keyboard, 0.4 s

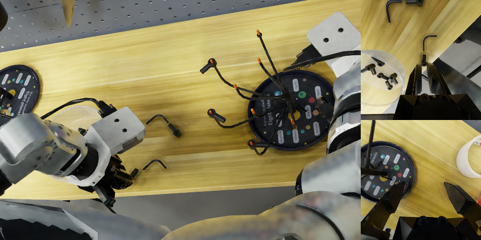R 4 681 351, -17 87 46, 89 -7 45, 82. L -325 680 260, 12 99 8, 61 -1 -79, 10. Camera 697, -30 85 43, 94 33 0

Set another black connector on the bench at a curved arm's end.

L> z15
